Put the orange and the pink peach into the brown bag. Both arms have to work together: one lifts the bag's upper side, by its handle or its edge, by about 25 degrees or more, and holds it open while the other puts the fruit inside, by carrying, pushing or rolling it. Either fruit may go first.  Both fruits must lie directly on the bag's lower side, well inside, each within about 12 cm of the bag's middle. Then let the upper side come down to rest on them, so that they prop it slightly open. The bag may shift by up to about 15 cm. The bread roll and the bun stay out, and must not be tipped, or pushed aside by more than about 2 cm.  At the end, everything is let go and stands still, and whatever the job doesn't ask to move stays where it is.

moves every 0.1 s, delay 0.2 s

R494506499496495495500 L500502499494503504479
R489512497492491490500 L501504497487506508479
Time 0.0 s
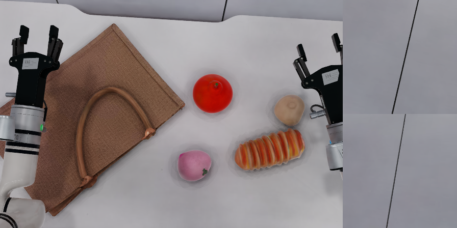C571 R565674342472478594595480523055e577647238 L441679351510482598595474486055e434646247

R491512497489490487500e566461510 L493496498485507509487e434445525
R496509497488489487500e555458511 L488494499485507510500
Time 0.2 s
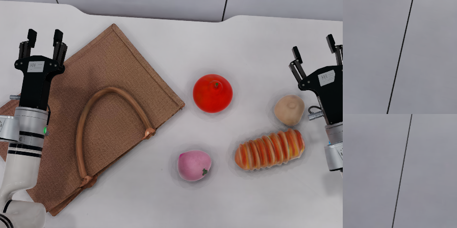C571 R560677341465484592592476530055e585644239 L444682350515491598596477483037e424640251

R499506500489490486500 L491497498486507510500
R495507501490491486500 L494499497486507511500
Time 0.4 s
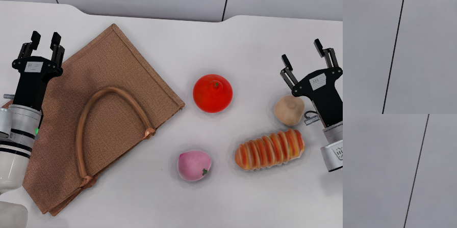C571 R558680340457496590587471540055e595636242 L443682349521504598596481481035e414629254

R493507501490491486500 L496499495486507510500
R494507501490491486500 L496498495486507510500
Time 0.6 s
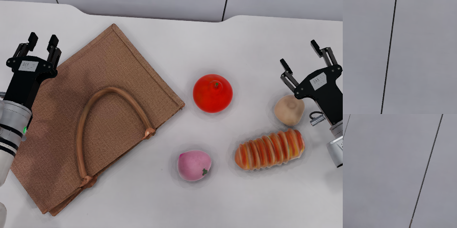C571 R557682340452504588582467546055e600631244 L442683348524513596596484478035e409622256

R494505501491491486500 L497499493486506510500
R493505502491491485500 L498498493486506510500
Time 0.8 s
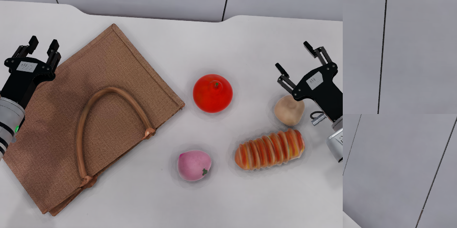C571 R555684339447515584576463554055e603624246 L443684346528525593596488474035e405613258

R492505502491492485500 L499499491486507510500
R492504502491492485500 L499498491486507510500
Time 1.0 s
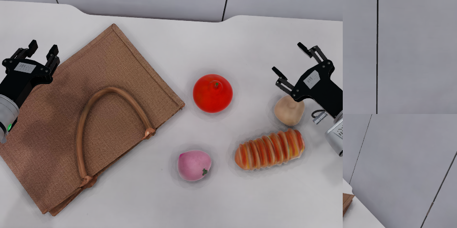C571 R553686339444530577566459563055e605615250 L443685343530540586595492470035e404601260

R492505501491492485500 L501498489486507509500
R491504503492492484500 L501498489486507509500
